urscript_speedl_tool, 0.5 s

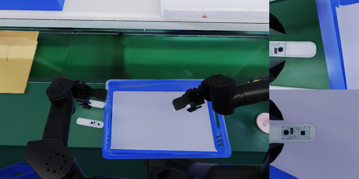R 287 829 211, 1 100 -1, -38 1 93, 47. L -247 835 231, 1 100 1, -16 1 -99, 55. Camera 869, 0 94 34, 100 0 0

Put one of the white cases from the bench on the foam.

speedl(in_tool([-0.066, -0.065, -0.184, 0.00, 0.00, 0.00]), a=5) # right
rq_move(126) # right
speedl(in_tool([0.000, 0.002, 0.036, 0.00, -0.01, 0.00]), a=5) # left
rq_move(190) # left
